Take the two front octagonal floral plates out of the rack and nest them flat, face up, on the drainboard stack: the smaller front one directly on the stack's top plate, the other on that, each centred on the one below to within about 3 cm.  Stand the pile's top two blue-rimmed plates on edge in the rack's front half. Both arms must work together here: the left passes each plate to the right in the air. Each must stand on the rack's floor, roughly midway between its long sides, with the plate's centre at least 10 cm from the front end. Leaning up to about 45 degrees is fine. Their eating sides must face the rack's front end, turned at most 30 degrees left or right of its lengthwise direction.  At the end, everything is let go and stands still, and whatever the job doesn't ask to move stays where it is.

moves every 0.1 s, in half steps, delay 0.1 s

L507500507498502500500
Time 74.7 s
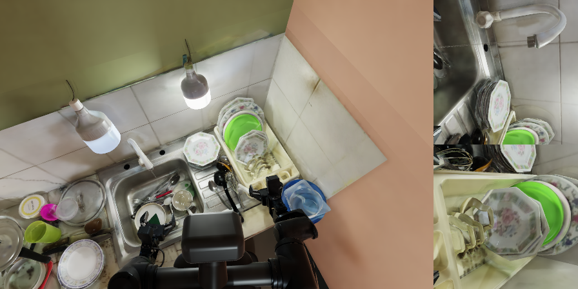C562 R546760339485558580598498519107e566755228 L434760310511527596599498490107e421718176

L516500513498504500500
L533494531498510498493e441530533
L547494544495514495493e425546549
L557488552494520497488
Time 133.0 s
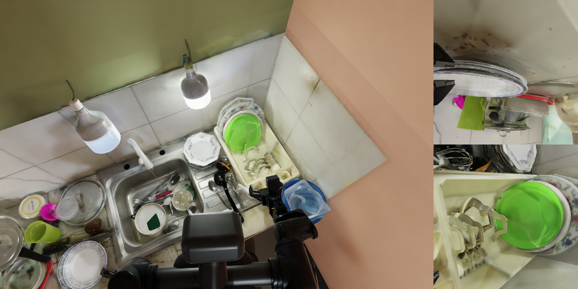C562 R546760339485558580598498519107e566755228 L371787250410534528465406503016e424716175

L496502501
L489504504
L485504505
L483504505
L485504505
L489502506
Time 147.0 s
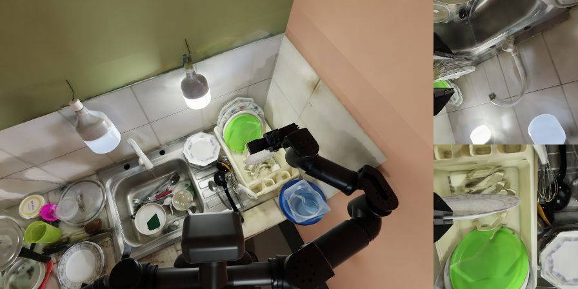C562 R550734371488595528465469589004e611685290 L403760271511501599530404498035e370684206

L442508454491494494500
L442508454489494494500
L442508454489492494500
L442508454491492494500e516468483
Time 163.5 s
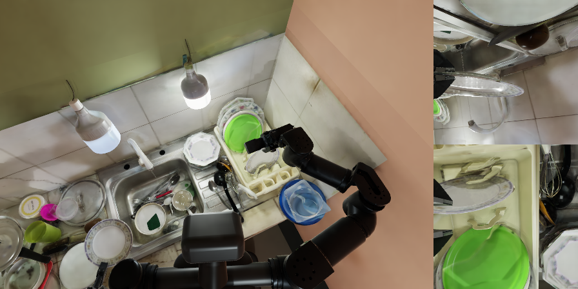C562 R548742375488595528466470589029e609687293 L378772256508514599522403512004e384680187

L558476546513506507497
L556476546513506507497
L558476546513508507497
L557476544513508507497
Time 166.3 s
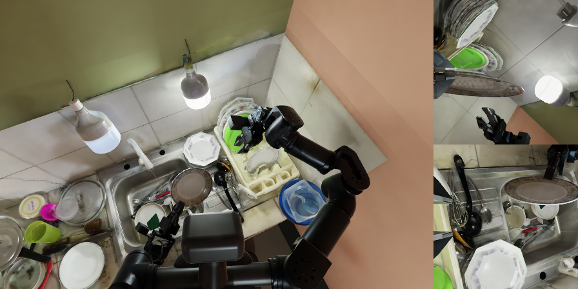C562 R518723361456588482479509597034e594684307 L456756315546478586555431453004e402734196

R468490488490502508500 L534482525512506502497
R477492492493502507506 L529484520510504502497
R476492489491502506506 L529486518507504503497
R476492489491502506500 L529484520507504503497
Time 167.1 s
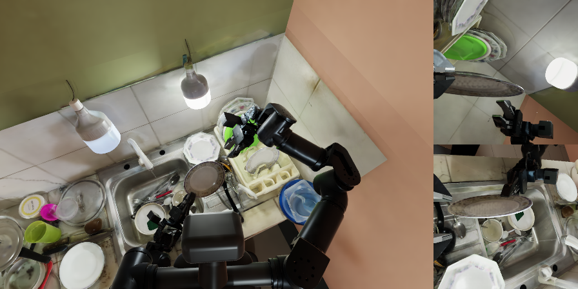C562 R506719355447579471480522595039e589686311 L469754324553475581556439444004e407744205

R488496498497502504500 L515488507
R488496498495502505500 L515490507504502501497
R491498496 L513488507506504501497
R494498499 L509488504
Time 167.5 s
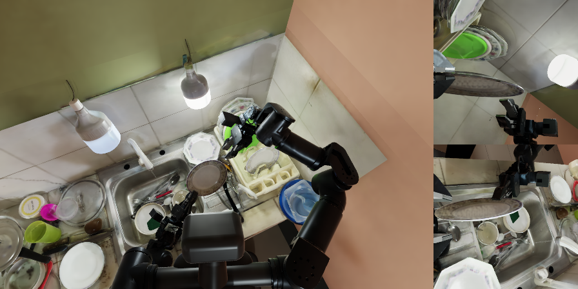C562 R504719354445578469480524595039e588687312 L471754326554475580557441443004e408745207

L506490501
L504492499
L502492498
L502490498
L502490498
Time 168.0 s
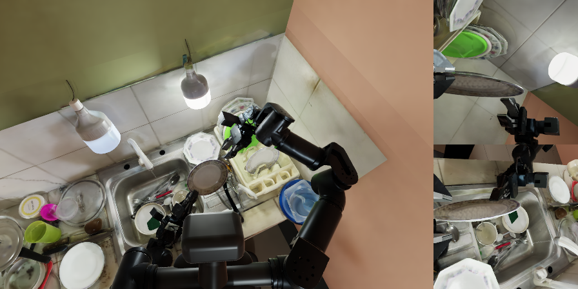C562 R504718354445577469480524595039e587687312 L472753326555474579556441442004e408746208

L502492500
L502494500
L502496500
hold
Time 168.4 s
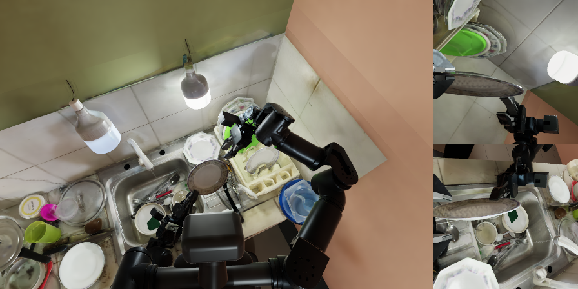C562 R504718354444577469480524595039e587687312 L472753326555473579556442441004e408746208

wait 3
R493510497500498500496
R483522493
R476532487502498502489
R474534485502498502490
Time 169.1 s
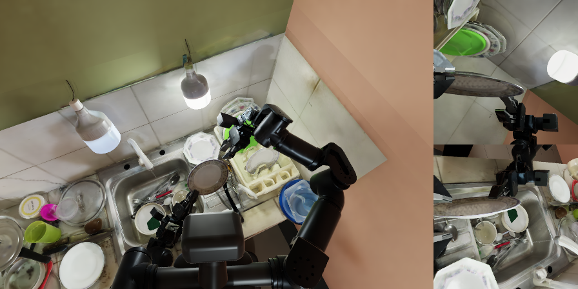C562 R501721353444577469480523595035e587688312 L472752326555473579556442441004e408746208

R480528486500498502493
R485518491
R489516494
R489514494
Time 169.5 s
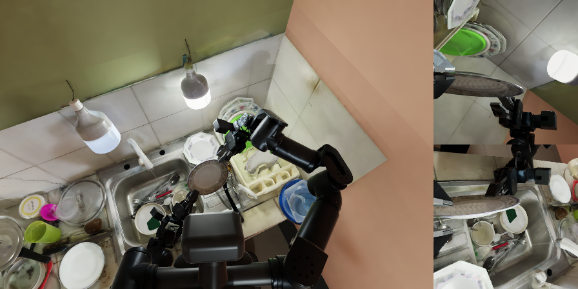C562 R498726351444577469479523595027e586692312 L472752326555473579556442441004e408746208

R489514492
R491512492
R491510494
R493510495500498500495
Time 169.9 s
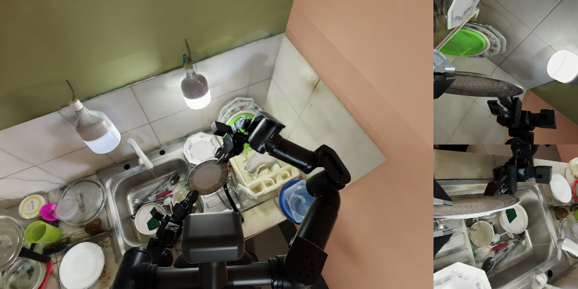C562 R496728350444577469479523595027e585693313 L472752326555473579556442441004e408746208

R491510494500498500495
R494508497
R496504497500500500476
R500502498500500500477
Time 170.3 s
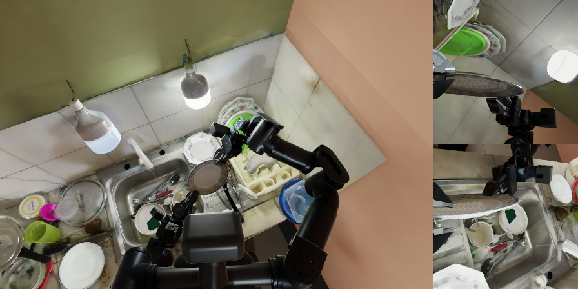C562 R495730350444576469479523595018e585694313 L472752326555473579556442441004e408746208

R500502498500500500487
hold
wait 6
L500500498500500500525
L500500498500500500525
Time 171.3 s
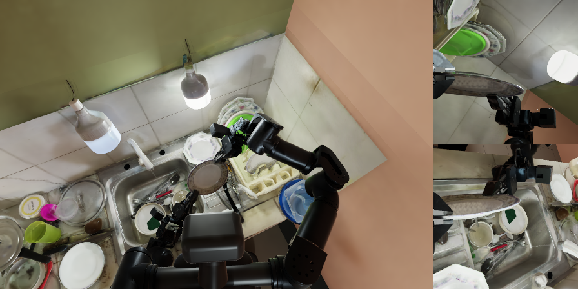C562 R495730349443576469479523595004e585694313 L472752326555473579556442441004e408746208

L498502500500498500520
L498506500498498502505
L500508500
L500506498
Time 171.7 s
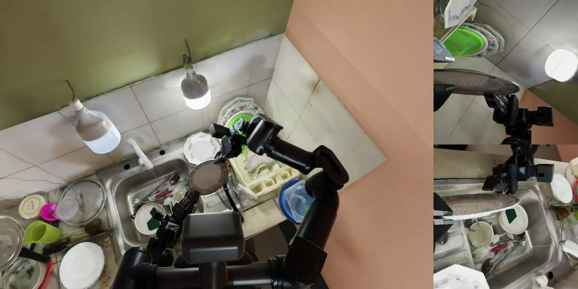C562 R495730349444576469479523595004e585694313 L472751326555472579556442441027e408746208

hold
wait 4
R507496503502500498497 L492504490500500500505
R515494507 L484508479500500500505
R532488514507498495497 L471514462500500500513
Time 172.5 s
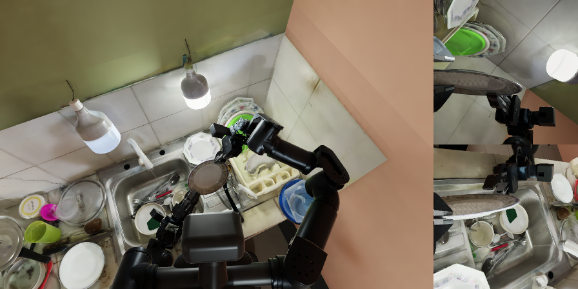C562 R495730350444577469479522595004e585694312 L472752325555472579556442441030e408745207

R545484521512498492497 L463518450500500500510
R556482525516498489497 L463522450498500500513
R561482522519498487497 L468520457498500502508
R564488518521496486497 L477514471498500502507
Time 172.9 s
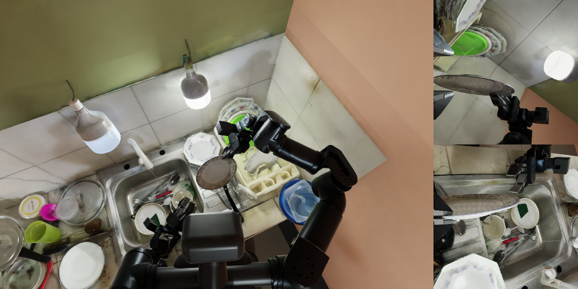C562 R505727354449583475478515596004e590690310 L465755316555472578555442440044e404740201

R566492517523496484497 L483508482
R567498513526496481497 L491502492
R567500511529496479497 L496500499
R568502509528494481497
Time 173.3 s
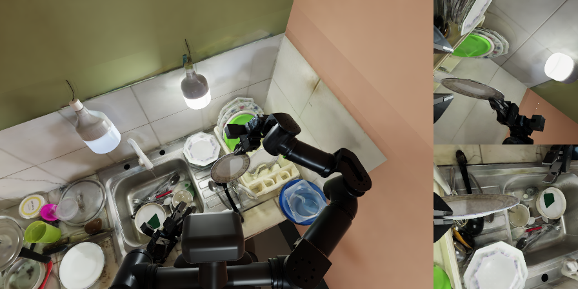C562 R518726357461591490477501597004e597685305 L463757312556473579556442441049e403737198

R569502509528494481497
R571502512528496481497
R569502511526496481497
R567506511526496481497
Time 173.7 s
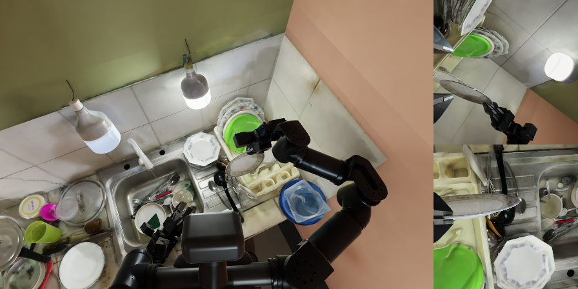C562 R530726359472596505472487595004e604683299 L463757312556473579556442441049e403737198

R565510511524496482497
R557516511519498487497e528514463
R547520509512500492497e522518470
R536522505507500495497
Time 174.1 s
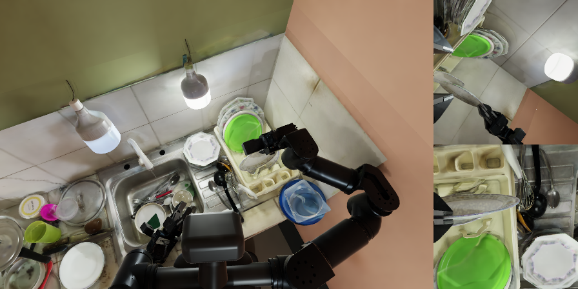C562 R544728362485596522467474591004e610683291 L463757312556473579556442441049e403737198

R520514504
R515512505504500499497
R515514505505498497497
R517516505
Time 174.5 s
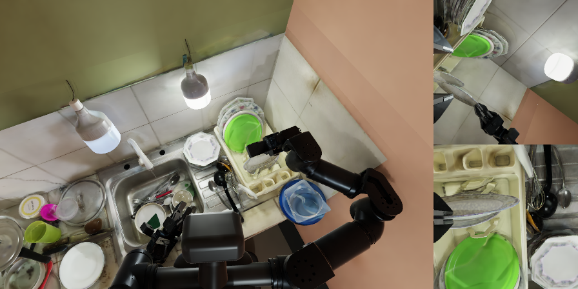C562 R548730363486596525466471590004e612685288 L463757312555473579556442441049e403737198

R513514505
R513512505502500498497
R515510505
R513510505502500498497
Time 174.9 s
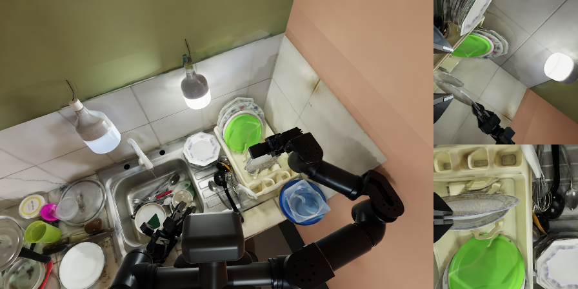C562 R551733364488596526465471589004e613685286 L463757312555473579556442441049e403737198

R511510504
R507508503
R504504503
hold
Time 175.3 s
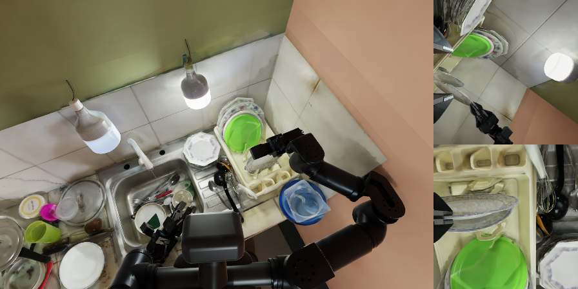C562 R552734364488596527465471589004e614685285 L463757312555473579556442441049e403737198

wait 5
R502508500502500500497
R502516498
R503520494
R502520492
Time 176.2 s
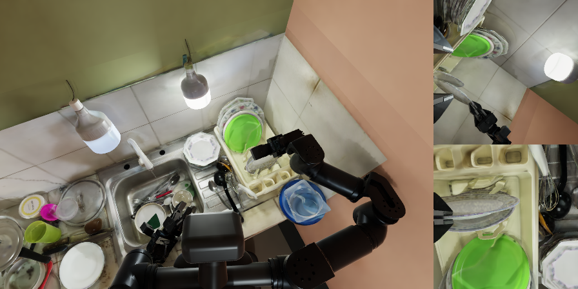C562 R553736365488595528466469589004e614686285 L463757312555473579556442441049e403737198

R501518494
R499518494
R499518494
R502518492
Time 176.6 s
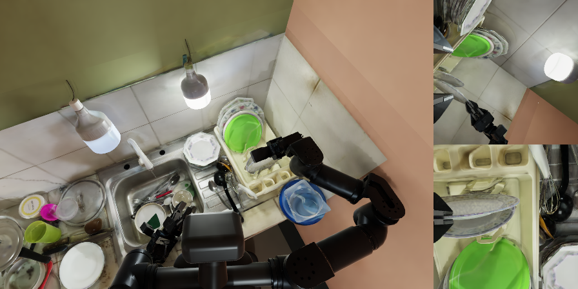C562 R553739364488595528465469589004e615687284 L463757312555473579556442441049e403737198

R503518493
R502518492
R501520494
R501520494
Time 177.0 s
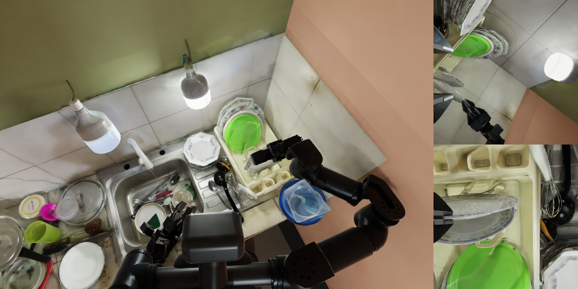C562 R554743363488595528465469589004e615688283 L463757312555473579556442441049e403737198

R502518492
R500518492
R501518494
R501520494
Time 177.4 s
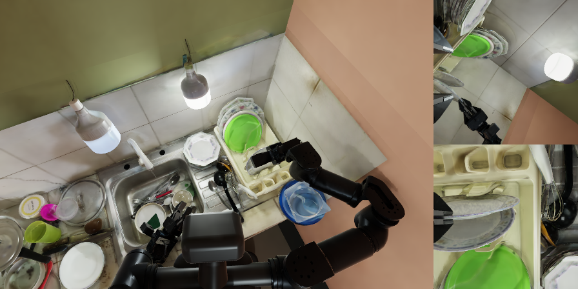C562 R554746362488595528465469589004e616688282 L463757312555473579556442441049e403737198

R502518492
R502518492
R501518494
R501516494
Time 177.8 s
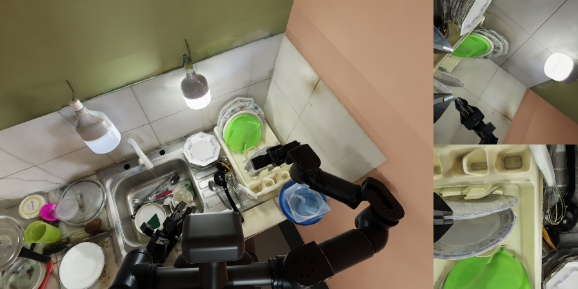C562 R555750361488595528465469589004e616689281 L463757312555473579556442441049e403737198

R499512494
R501510496
R501512496
R501512496
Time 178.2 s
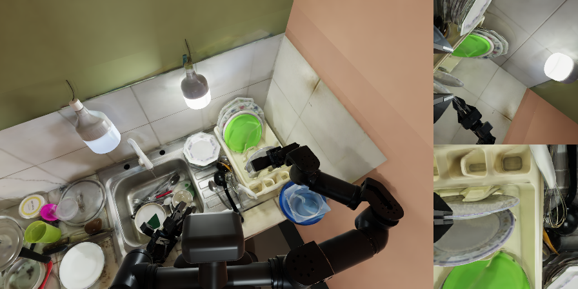C562 R555752360488595528465469589004e616690281 L463757312555473579556442441049e403737198

R499510496
R499508496
R501506496
R501506496
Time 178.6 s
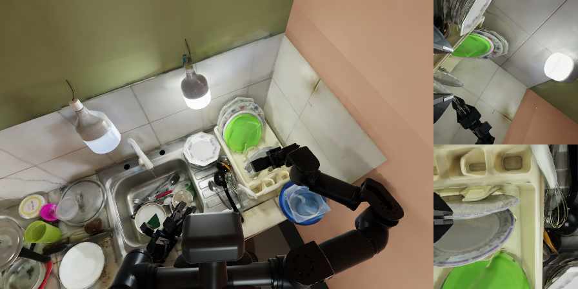C562 R555753360488595529465469588004e616690281 L463757312555473579556442441049e403737198

R499506496
R499506496
R499506496
R499506496
R501506496
R498506500500500498514
R498506502500500500505
R493506507498498500507
R489504512
R486504520
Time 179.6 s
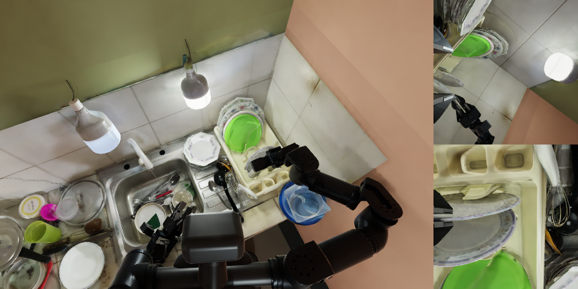C562 R555753362488595529465468588010e616690282 L463757312555473579556442441049e403737198

R485506524
R483506525
R483506525
R483506525498500500505
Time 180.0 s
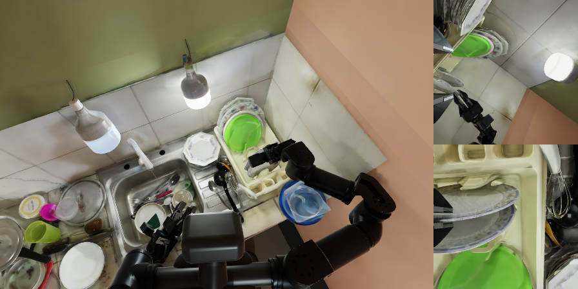C562 R552754367488595529465469588012e613691286 L463757312555473579556442441049e403737198

R485506526498500500505
R489484512498500500513
R496462499498500500510
R500436488500498502519
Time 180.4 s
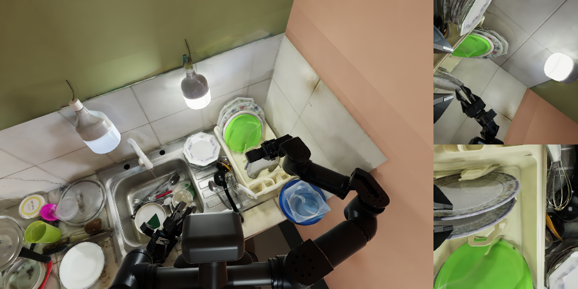C562 R551754370489595528465470589019e611692290 L463757312555473579556442441049e403737198

R505422483502500502514
R507426485502500500518
R505436485502500500511
R504456489502500500510
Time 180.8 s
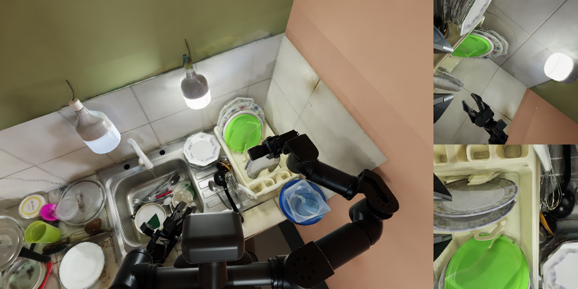C562 R551740367488595528465470588042e613687287 L463757312555473579556442441049e403737198

R502470492500500500505
R499486496
R498494500
hold
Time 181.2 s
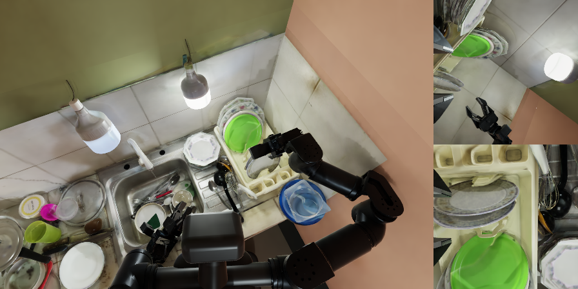C562 R552735366488595528465469588049e613686286 L463757312555473579556442441049e403737198

hold
hold
hold
hold
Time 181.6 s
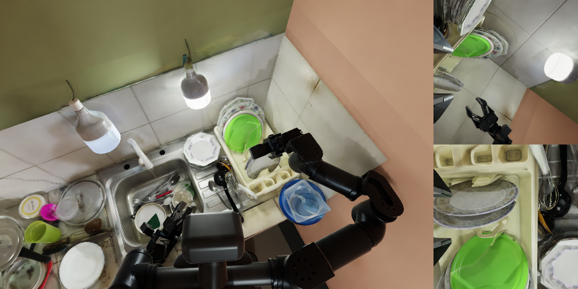C562 R552735366488595528465469588049e613686286 L463757312555473579556442441049e403737198

hold
hold
hold
hold
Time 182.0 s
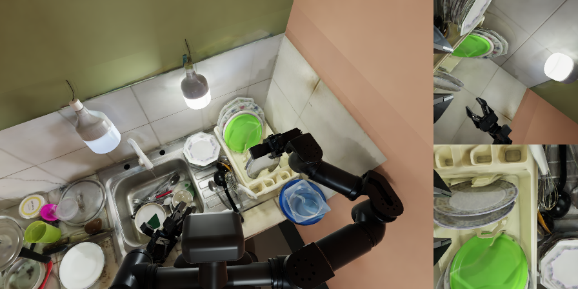C562 R552735366488595528465470588049e613686286 L463757312555473579556442441049e403737198

hold
hold
hold
hold
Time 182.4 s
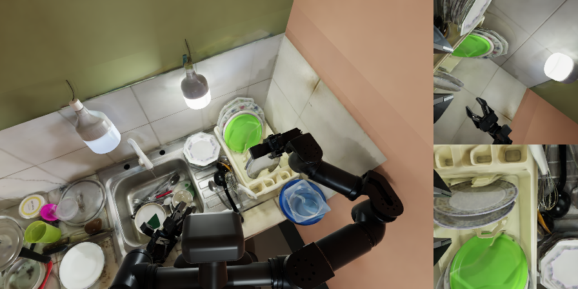C562 R552735366488595528465470588049e613686286 L463757312555473579556442441049e403737198

done
